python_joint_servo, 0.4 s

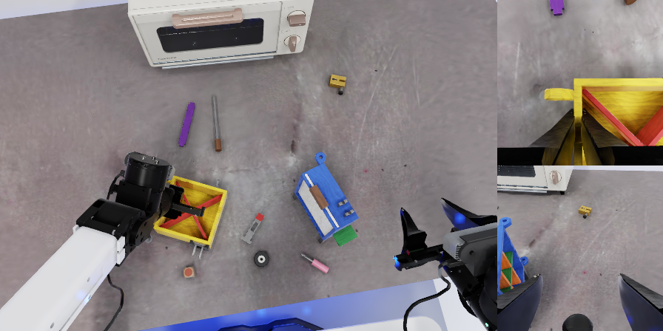R joints 5 29 31 -28 -1 0, 250 -280 190, 87 8 -48, 9 -100 0, 64. L joints -24 102 63 -23 -3 0, 378 140 48, 44 -14 -88, -40 -92 -5, 6. Camera 153 10 764, 34 -4 -94, -14 -99 0
right.servo_j([0.084, 0.505, 0.535, -0.492, -0.013, 0.000])
right.gripper.move(0.064)
left.servo_j([-0.425, 1.775, 1.093, -0.404, -0.046, 0.007])
left.gripper.move(0.006)

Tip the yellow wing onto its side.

left.servo_j([-0.480, 1.740, 1.157, -0.244, -0.200, 0.186])
left.gripper.move(0.000)
